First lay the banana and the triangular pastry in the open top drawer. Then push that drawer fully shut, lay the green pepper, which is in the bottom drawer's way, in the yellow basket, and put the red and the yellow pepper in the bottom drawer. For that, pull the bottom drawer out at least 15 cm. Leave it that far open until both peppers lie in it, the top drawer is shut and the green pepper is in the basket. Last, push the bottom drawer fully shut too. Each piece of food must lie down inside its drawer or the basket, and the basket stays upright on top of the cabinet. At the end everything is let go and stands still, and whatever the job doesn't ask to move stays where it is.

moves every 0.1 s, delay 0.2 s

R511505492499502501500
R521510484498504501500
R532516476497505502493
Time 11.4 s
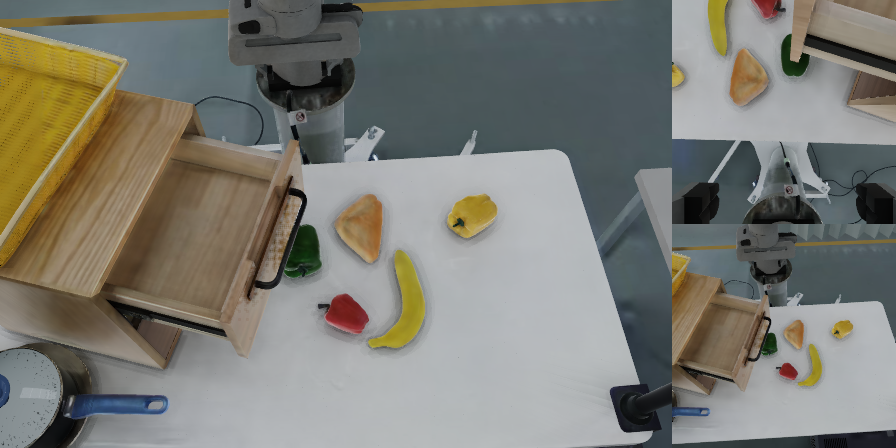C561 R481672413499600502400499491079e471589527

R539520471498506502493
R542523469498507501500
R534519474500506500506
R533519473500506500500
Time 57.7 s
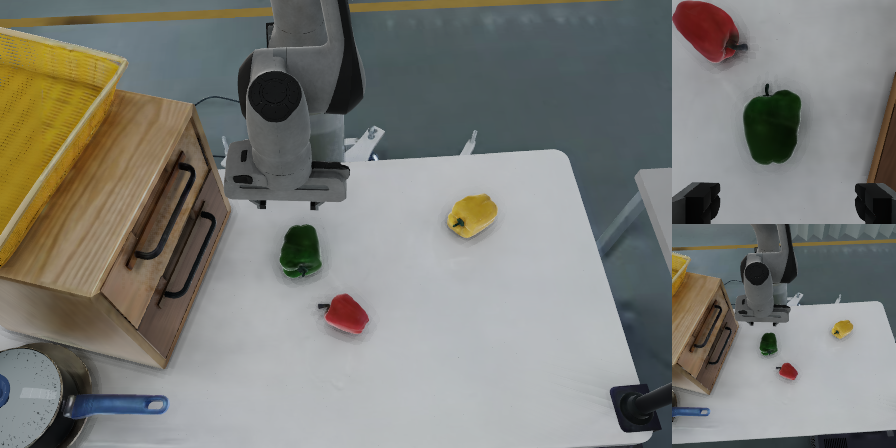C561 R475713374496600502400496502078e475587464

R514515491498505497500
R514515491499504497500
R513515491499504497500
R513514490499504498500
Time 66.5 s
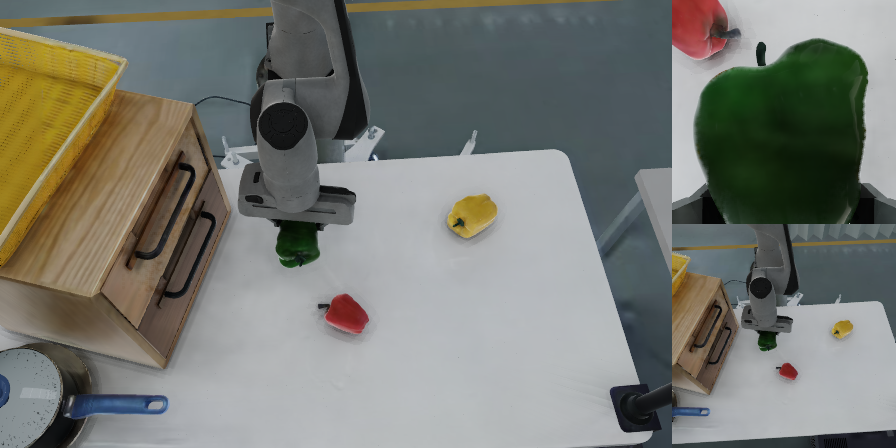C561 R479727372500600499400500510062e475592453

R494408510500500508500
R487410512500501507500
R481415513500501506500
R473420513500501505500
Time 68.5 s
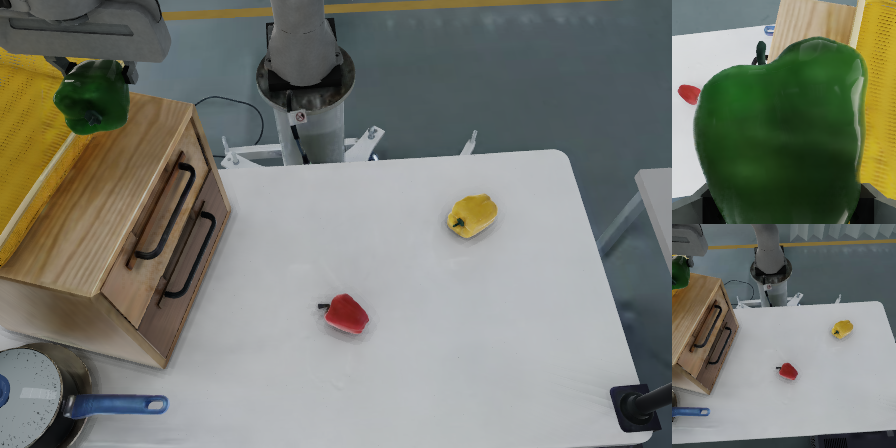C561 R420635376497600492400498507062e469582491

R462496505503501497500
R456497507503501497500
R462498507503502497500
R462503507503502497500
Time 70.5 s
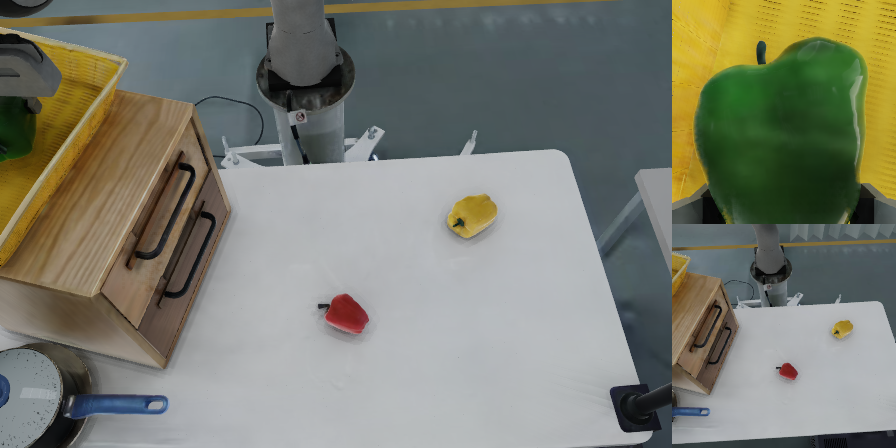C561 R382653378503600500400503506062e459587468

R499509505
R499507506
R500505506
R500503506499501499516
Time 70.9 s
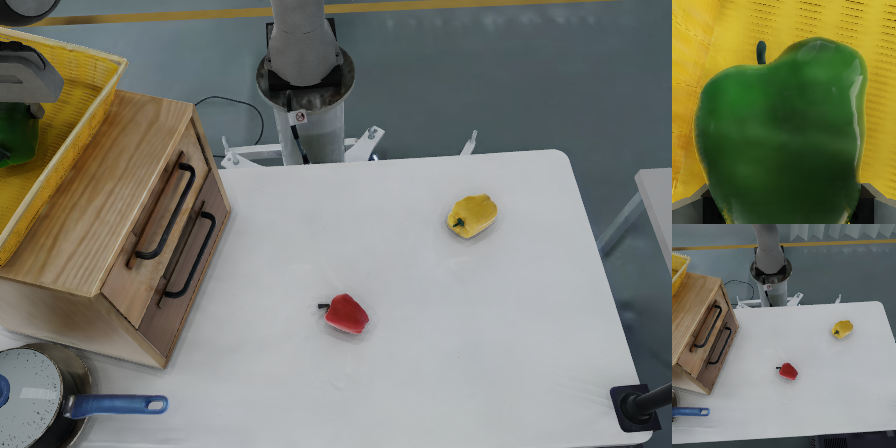C561 R382655378504600501400504506062e459587467

R500501506499501499516
R499501506499501499511
R499501506
R500501505
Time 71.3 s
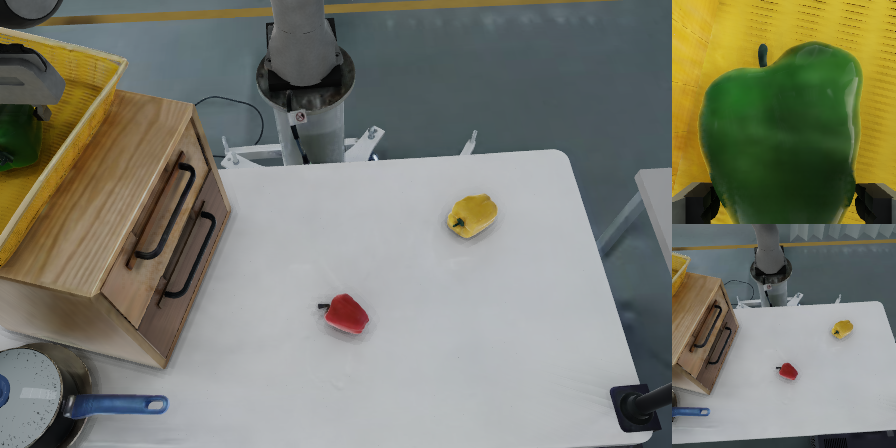C561 R382656378504600501400504506078e458587467

R501500504
R503499502
R503498501
R504498500
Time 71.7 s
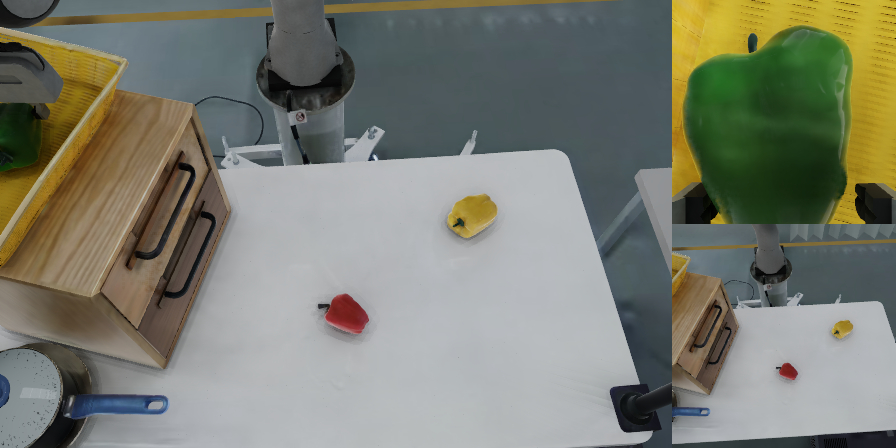C561 R381657379505600500400505507078e458587468

R503498500
R502498501
hold
hold
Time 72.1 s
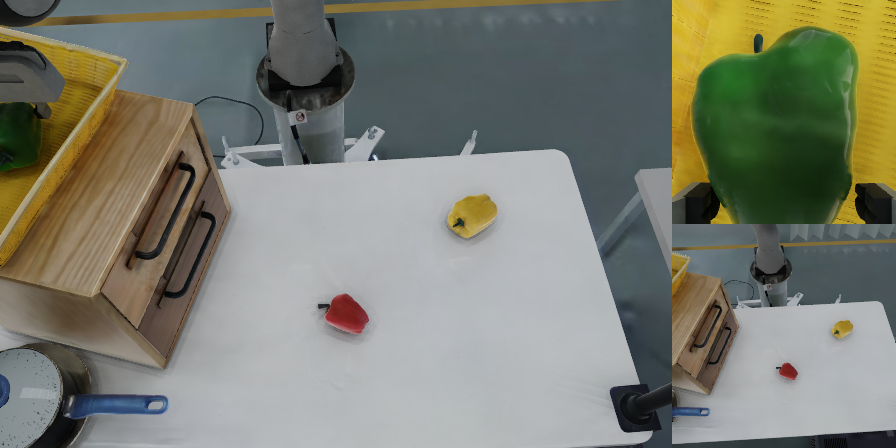C561 R382656379505600500400505507078e459587468

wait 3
R499490504
R498478510
R503466513500500502500
R508457515501500502500
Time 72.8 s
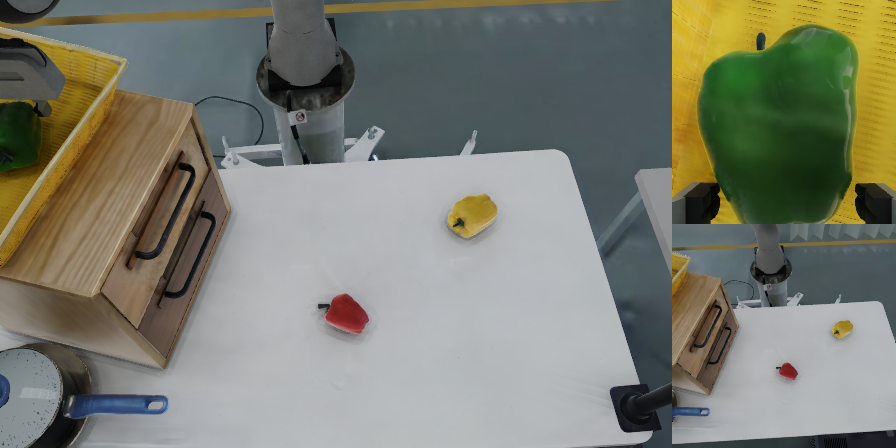C561 R382656380505600499400505507078e459586469

R522459509503501504495
R533465501504502506495
R540473495505503507500
R545484490506503507493
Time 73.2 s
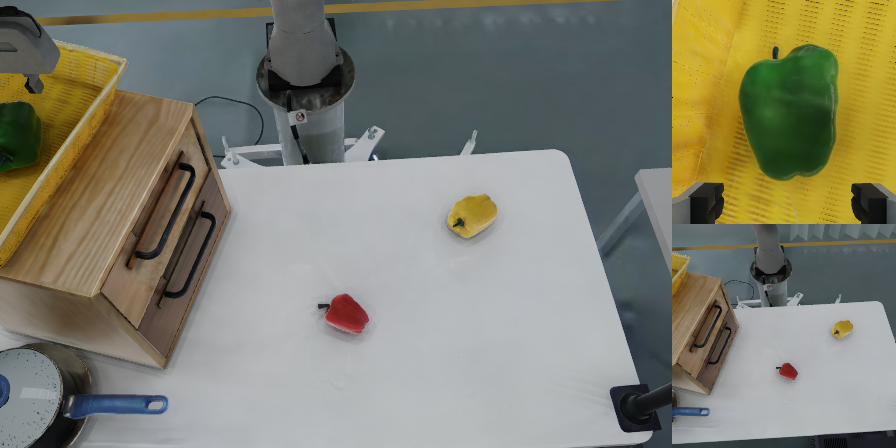C561 R383647382503600497400503507074e460585474

R546492489506504508495
R546497489506504508493
R534499494505504507493
R532501493504504508493
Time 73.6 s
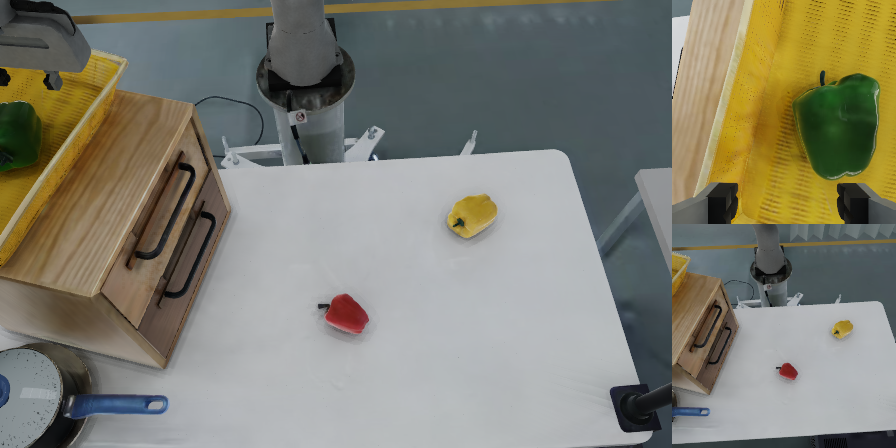C561 R397640378496600499400496508059e464583479

R532503492504504509493
R536505489503504510493
R529504490502503509493
R530507489502503509500
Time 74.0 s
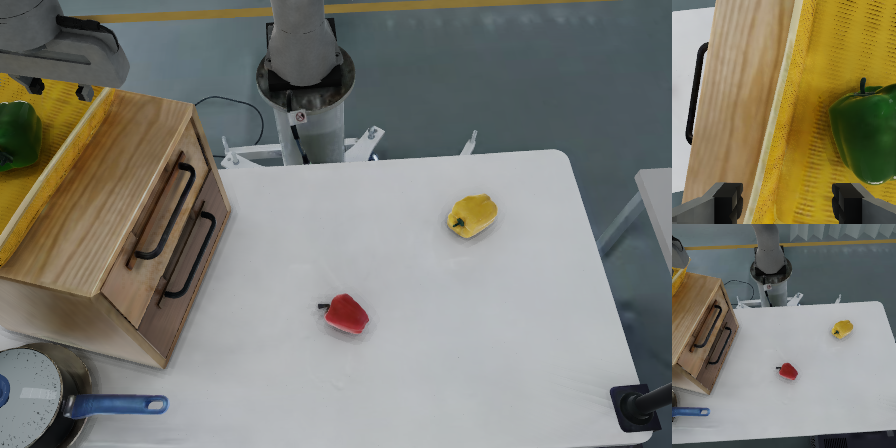C561 R409641374490599503401490510044e466583481

R530510488502503510496
R532512487502504511493
R534517485502504512500
R534520484502504512507
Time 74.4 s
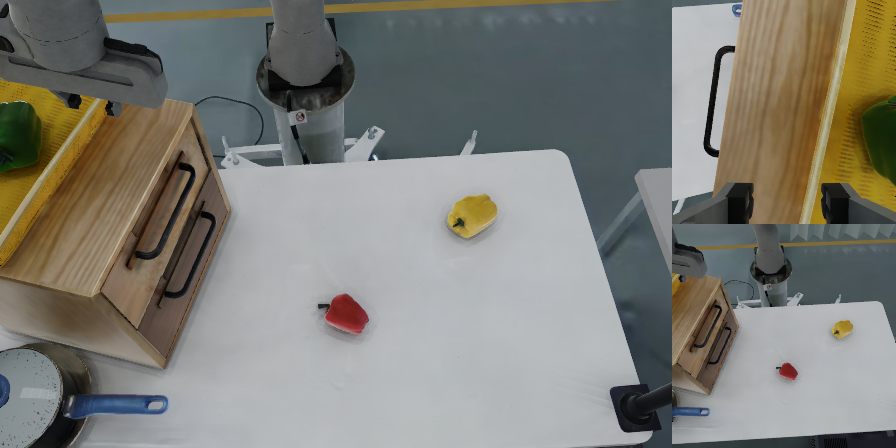C561 R418643371484599504402484511039e468583481

R531521483502504512500
R528525482502504512500
R525529481503504513500
R525532480503504514500
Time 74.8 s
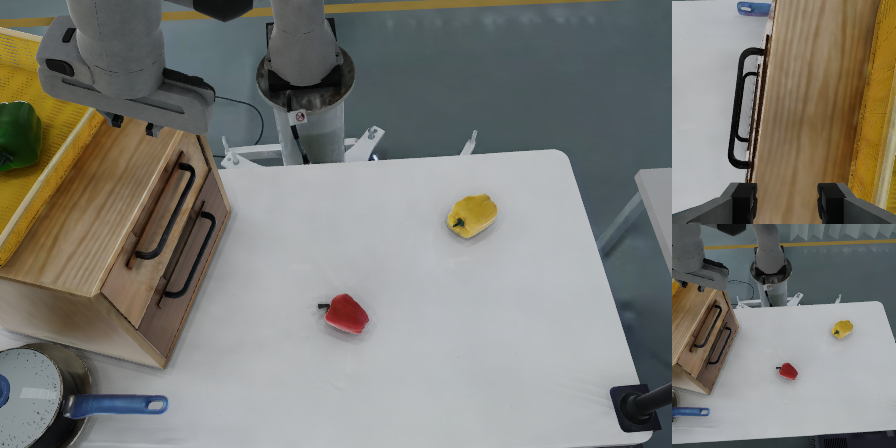C561 R432649366474596506404473513035e470583479

R516525483502503511500
R516526482502503511500
R515528482502503512500
R518532480502504514500
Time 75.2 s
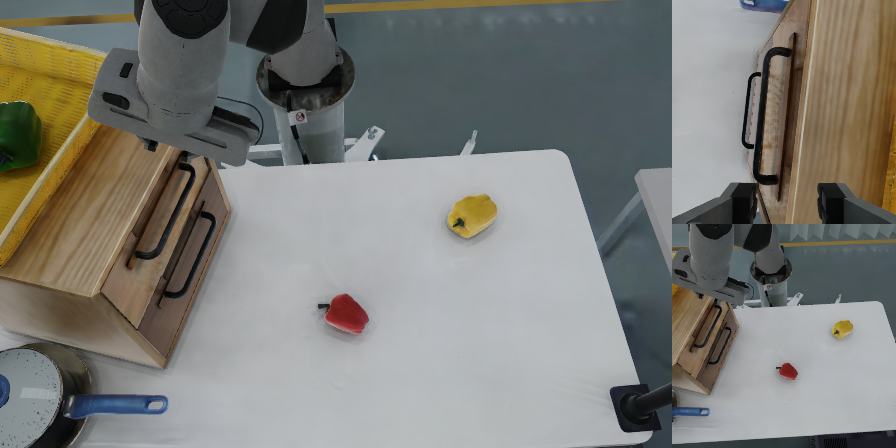C561 R441658362465593509408464513035e472584474

R514527482501503512500
R514531482502503513500
R513533481502503514500
R514537480502504516500
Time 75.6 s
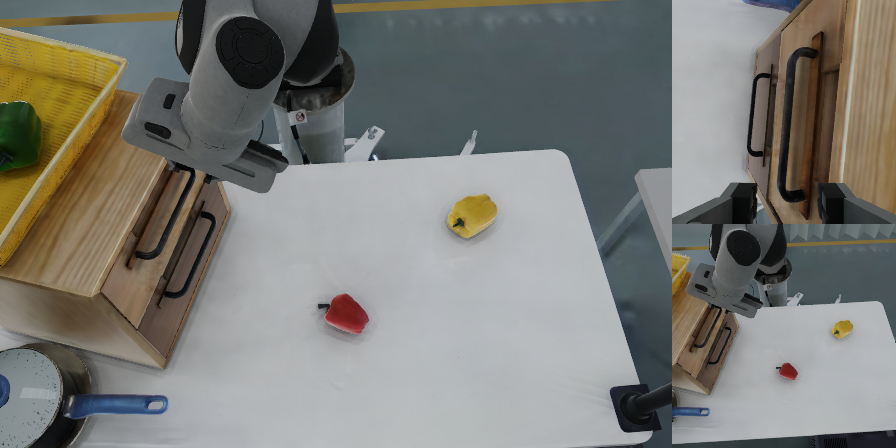C561 R447666359456589512412454514035e474585468

R509528482501503513500
R507531481502503514500
R505532480502503515500
R504533480502504516500
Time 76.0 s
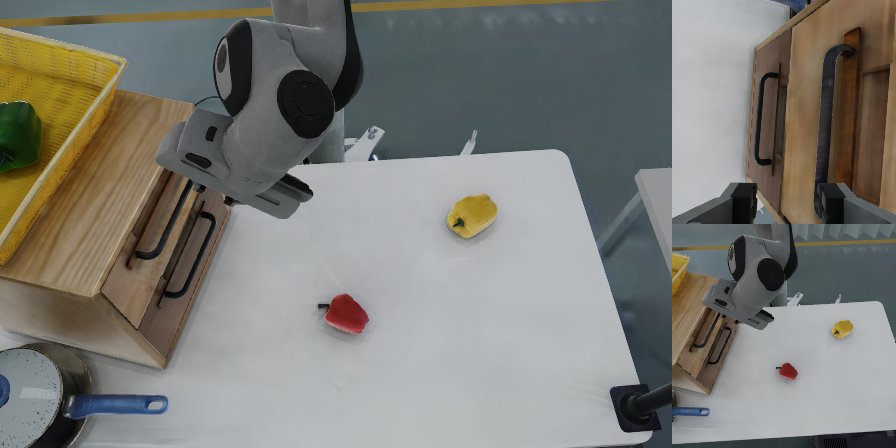C561 R453676357446583513418445514035e476588461

R502539480503504517500
R499542481504504519500
R496542482504504519500
R491543483503504519500
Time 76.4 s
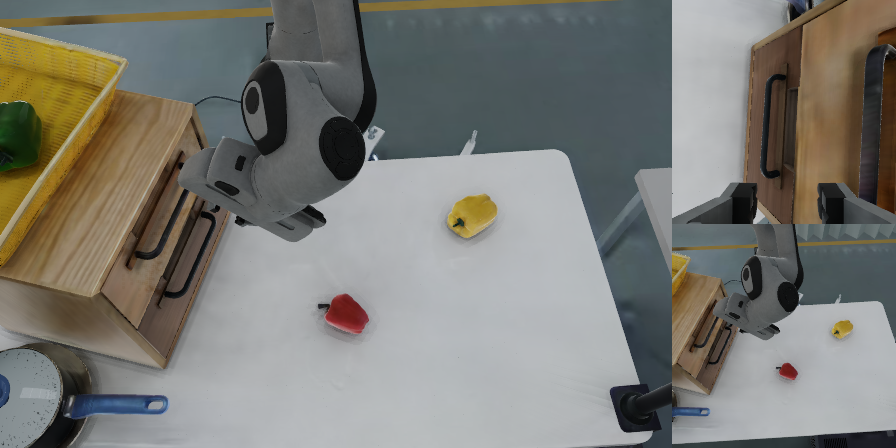C561 R455685355438577515424436514035e479591454

R485543484503504520500
R482541485502504519500
R484528486502504515500
R483522488501504513500
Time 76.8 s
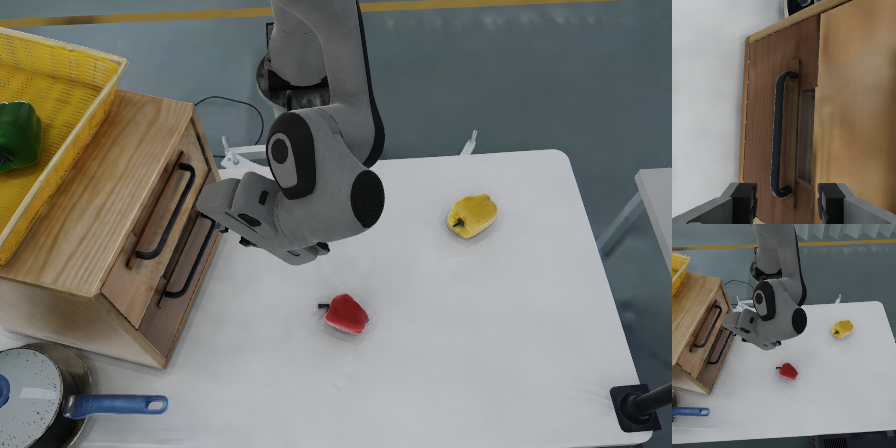C561 R455699353427566518435425512035e482598444

R482516489500503511500
R481514490500503511500
R482513492500502510500
R484512492500502509500
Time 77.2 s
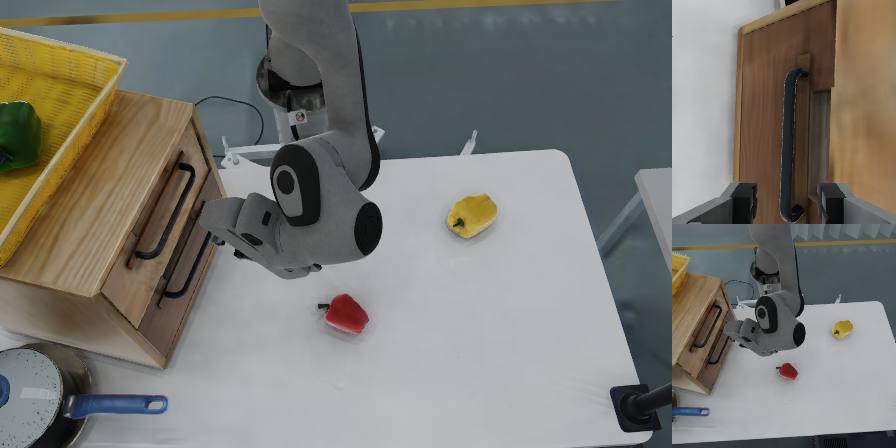C561 R451708352421558520443419512035e484605436

R486510492500502508500
R487508492500502507500
R487506492499502506500
R487506492499501506500
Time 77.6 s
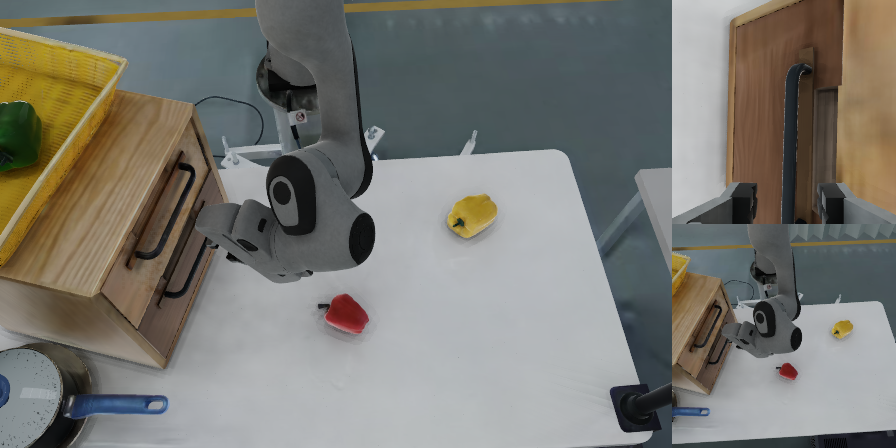C561 R447712353419555521446416511035e484607434

R487506492499501506500
R489506492499501505500
R491505492499501505500
R492504491499501504500
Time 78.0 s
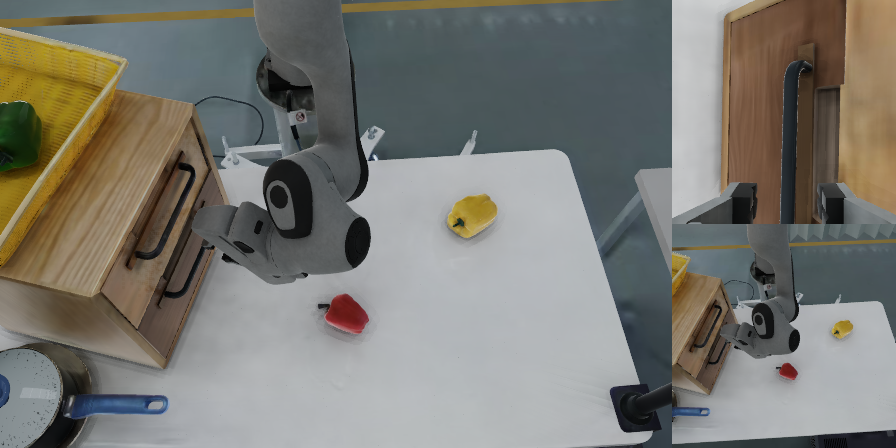C561 R445713353418553522448415511035e484608433

R493503491499501504500
R494502490499501504500
R494502490499501504500
R494502492499501503500
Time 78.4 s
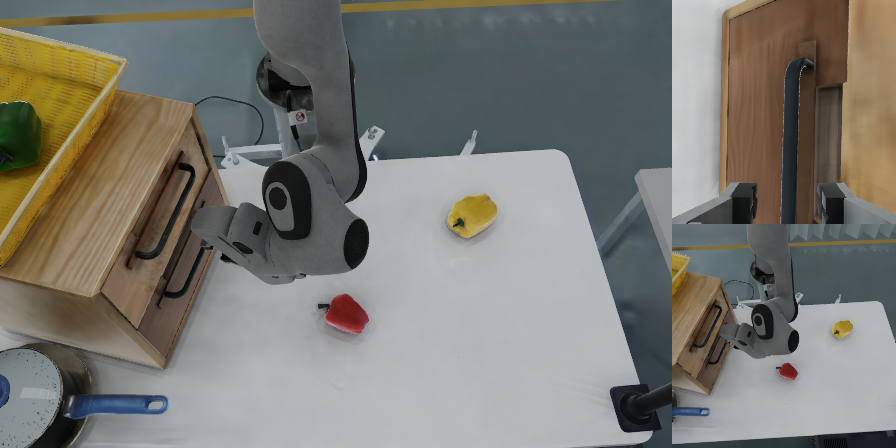C561 R444714353418553522449415511035e484609433

R495502495500501503500
R497501498
hold
hold
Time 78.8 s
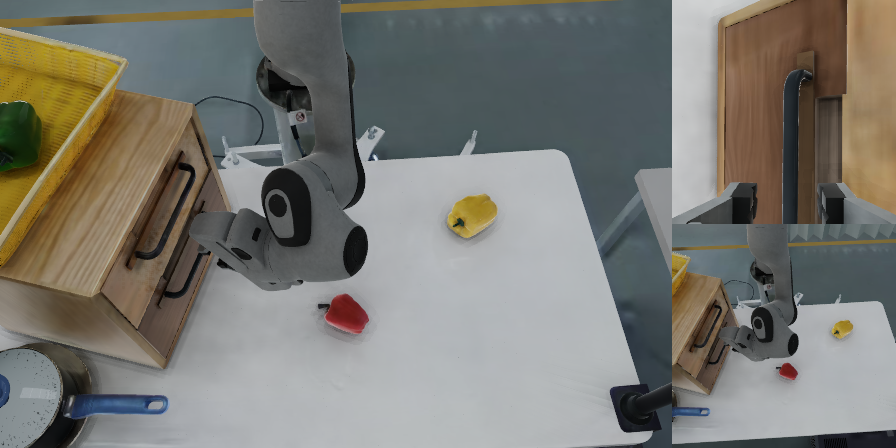C561 R443715351416550521451414512035e484610431

R501498501
R501498501
R501499502
R501499502
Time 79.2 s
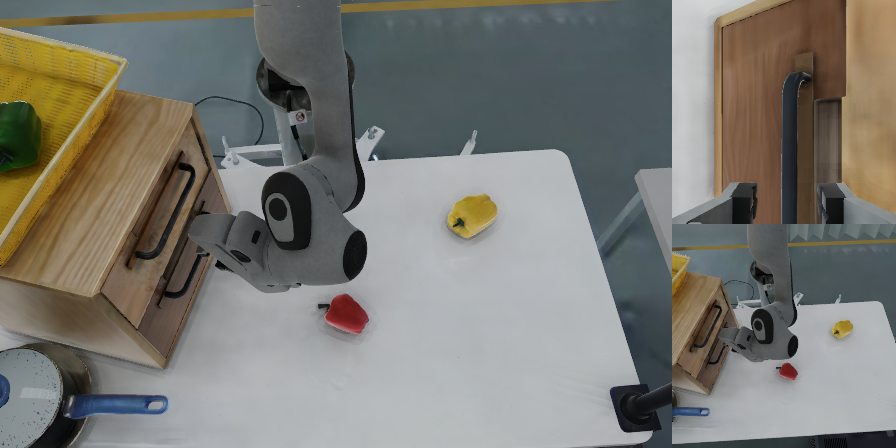C561 R443715350416549522452413512035e484611430

R501499502
R501499502
R501499502
R501499502
R493503504
R486506506
R481510507
R479513508
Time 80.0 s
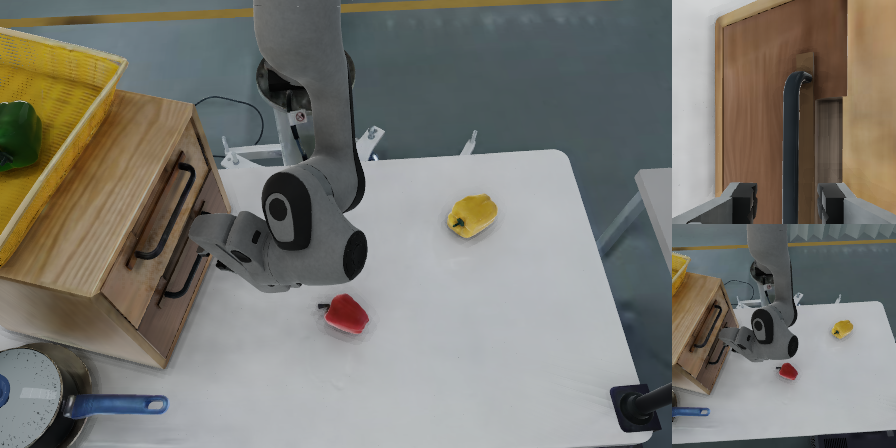C561 R442715351416549522452413512035e484611430

R483513506
R488512503
R494510501
R497508499
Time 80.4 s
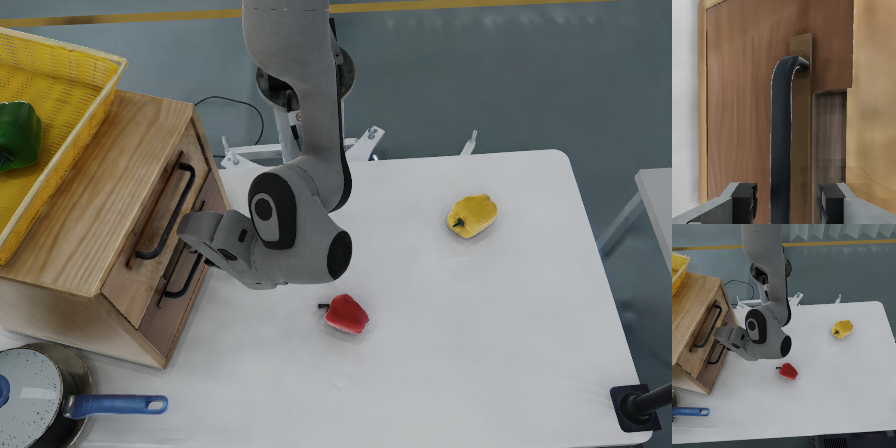C561 R437716353416549524453413512035e482611430

R499507499498499499495
R499507499498499499495
R499507499498499499494
R499506499499499499494
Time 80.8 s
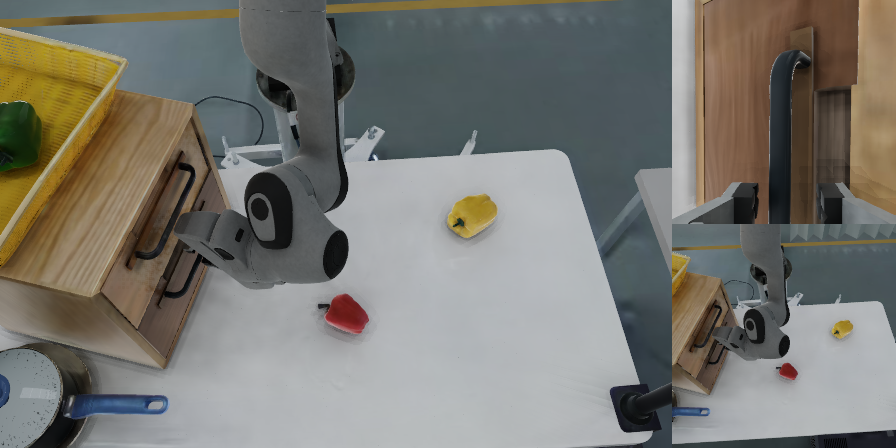C561 R436717353416549524452413512029e481611430

R499504499499499500495
R500502499500499500494
R501500499500499501494
R501499499500500501494
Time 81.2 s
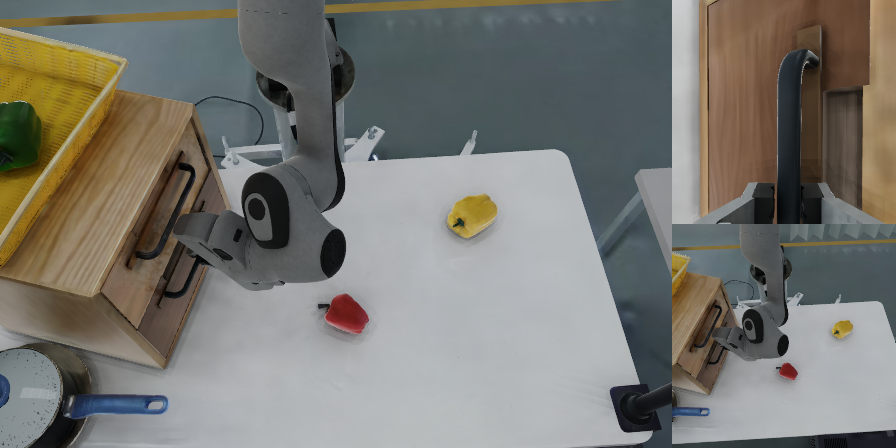C561 R435719353417550522451414513016e481611430

R501500499500500500495
R502500499500500500495
R501500499500500499495
R512500497500500499507
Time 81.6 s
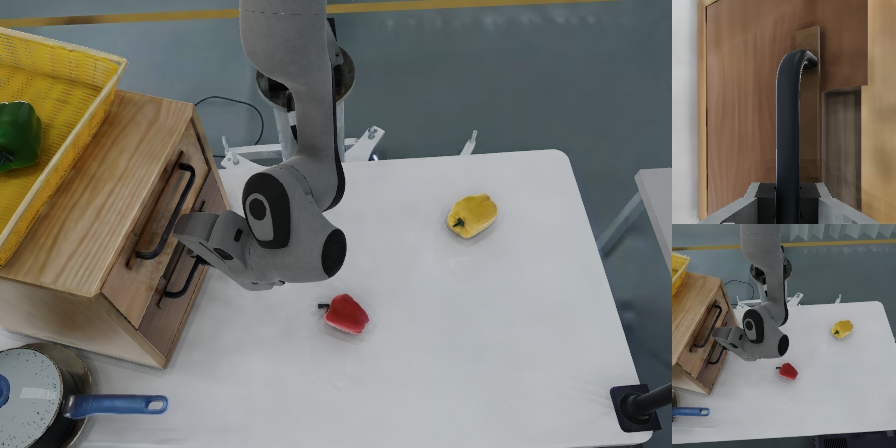C561 R435719353416550522452413513012e481612430

R522500494
R536500491499500495500
R548500488498500492500
R555501486498500489500
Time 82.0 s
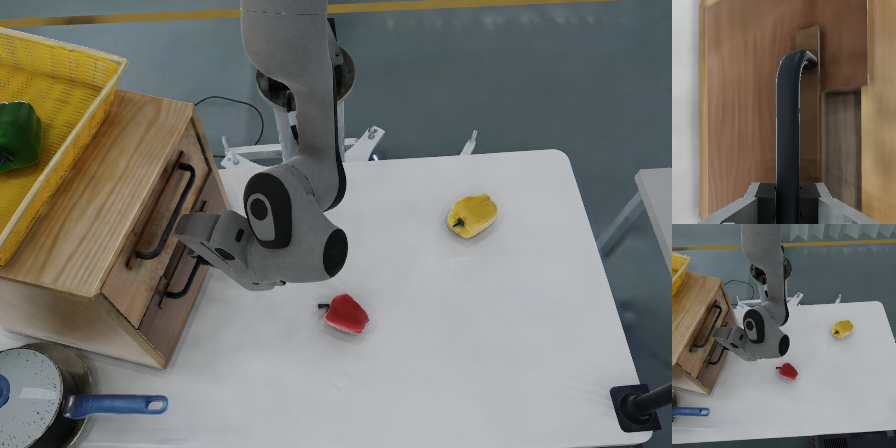C561 R436719353416550522452413513012e482611430

R558500485498501487500
R557500485498501486500
R556500485498501486500
R555500486498501486500
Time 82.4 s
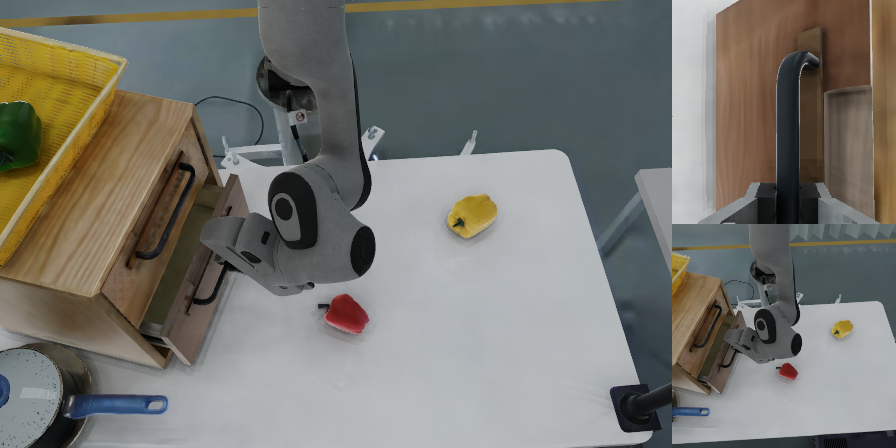C561 R450719349420557519445418515012e485611431

R551500487498501487500
R541500489499501489500
R535499491500501492500
R531499492501501494500
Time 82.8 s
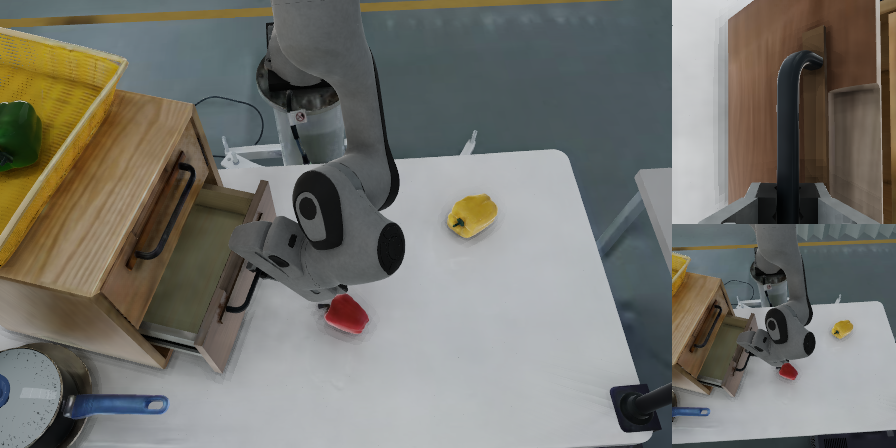C561 R463719346426565517437424517011e487611431

R528499493501501496500
R527499493502501496500
R524499494502502497500
R521499495502502498500
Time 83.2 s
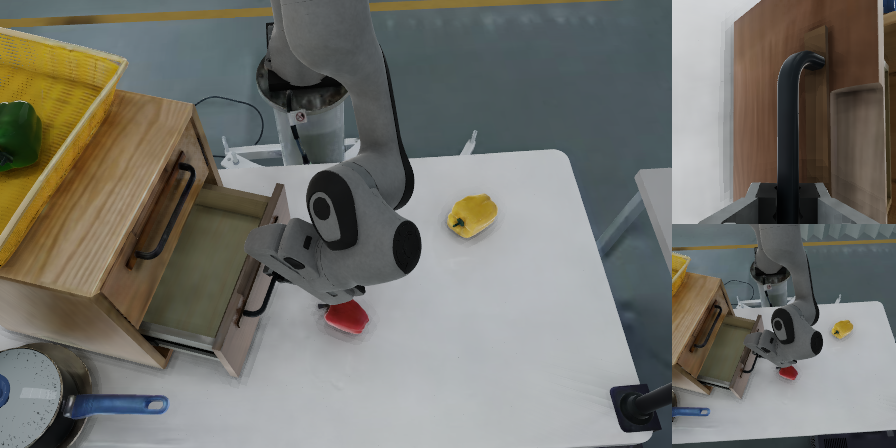C561 R470719345429568516434427518011e488612431

R519499495502502498500
R518499495502502498500
R517499495502502498500
R518499495502502498500
